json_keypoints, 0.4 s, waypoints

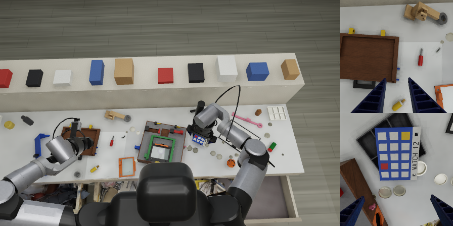R 414 -219 90, 0 1 -100, -48 -88 -1, 102. L 393 379 194, 51 -1 -86, -1 -100 0, 37. Camera -1 -26 1341, 42 -2 -91, -4 -100 1
{"right": {"points": [414.1, -219.5, 210.4, 443.6, -165.0, 90.8, 385.3, -272.5, 90.0]}, "left": {"points": [330.8, 379.6, 296.9, 392.2, 350.4, 194.0, 392.9, 407.2, 194.0]}}

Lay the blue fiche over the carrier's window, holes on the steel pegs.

{"right": {"points": [415.6, -221.2, 149.2, 445.6, -168.7, 28.7, 386.7, -276.2, 29.6]}, "left": {"points": [330.7, 379.8, 296.8, 392.0, 350.7, 193.9, 392.8, 407.2, 193.9]}}
